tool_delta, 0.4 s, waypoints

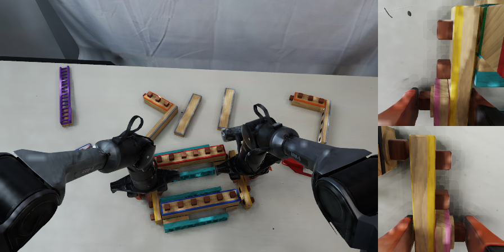R 147 735 332, 0 100 2, 98 -1 20, 42. L -103 736 284, 2 100 -2, 98 -1 20, 42. Camera 758, 0 83 55, 100 0 0

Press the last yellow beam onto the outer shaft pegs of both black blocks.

R502499500500500500458 L500500500500500500458
